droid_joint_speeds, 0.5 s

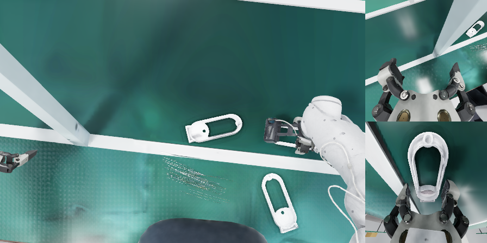R joints -6 -65 -42 -45 -35 -44 21, 484 -301 5, -1 0 -100, 100 -6 -1, 85. L joints 103 -69 -136 -112 33 -49 -67, 346 455 251, 74 -29 -61, -36 -93 1, 121. Camera 182 20 1312, 23 3 -97, 12 -99 0

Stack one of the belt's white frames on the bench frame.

[0.00, 0.00, 0.00, 0.01, 0.00, 0.00, 0.00, 0.64, 0.00, 0.00, 0.00, 0.00, 0.00, 0.00, 0.00, 0.00]
